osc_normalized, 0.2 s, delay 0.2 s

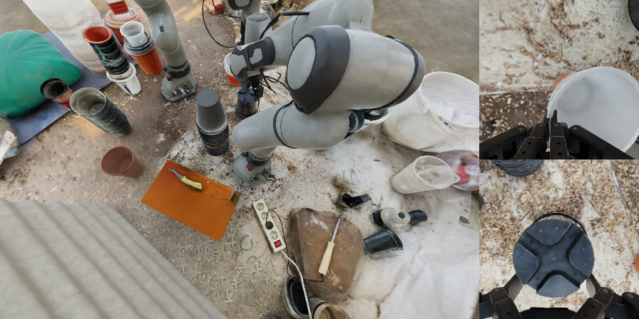R 176 -84 159, -1 0 -100, 24 97 -1, 88. L 341 178 137, -20 -4 -98, -96 -21 21, 4. Camera -281 -524 863, 23 28 -93, 76 -64 0

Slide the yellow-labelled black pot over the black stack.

[-0.003, -0.001, 0.014, 0.000, 0.000, 0.000, -0.66, 0.000, 0.000, 0.000, 0.000, 0.000, 0.000, 0.93]
